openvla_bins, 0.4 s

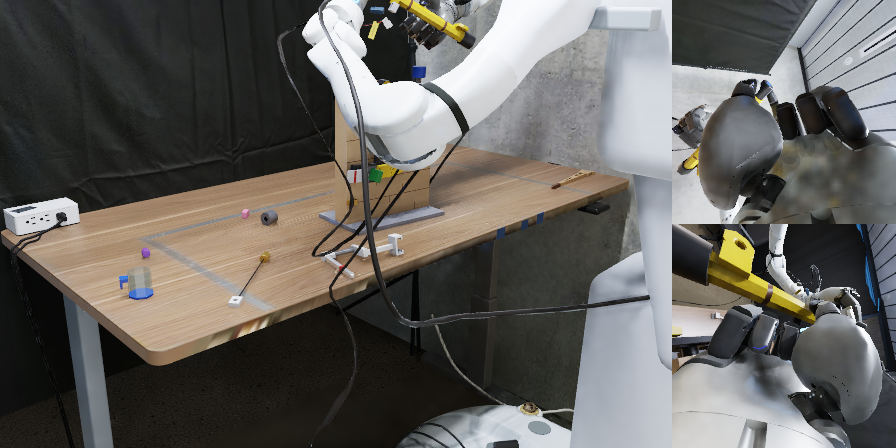R 174 -452 1438, 2 15 -99, 49 -86 -12, 18, tips -77 -150 221, -76 -177 223, -38 -138 130, -17 -140 127, 0 -149 119. L 50 -506 1390, -36 -32 87, 42 -89 -15, 16, tips -52 157 217, -54 183 218, -22 149 125, -2 151 121, 15 158 110. Camera 496, 0 -95 -32

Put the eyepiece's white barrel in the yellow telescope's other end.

128 128 128 128 128 128 0 128 128 128 128 128 128 128 128 128 128 128 128 128 128 128 130 128 128 128 129 128 98 124 121 130 126 134 129 128 128 128 128 128 128 128 128 128
